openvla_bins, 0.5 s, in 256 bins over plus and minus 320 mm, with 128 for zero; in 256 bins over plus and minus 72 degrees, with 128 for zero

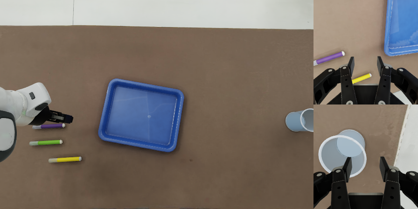R 643 49 756, -1 15 99, 100 -5 2, 50. L -329 49 721, 21 19 96, 96 17 -24, 50. Camera 865, 2 -15 -99

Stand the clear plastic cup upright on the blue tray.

128 128 130 128 128 128 145 128 128 128 128 128 128 145
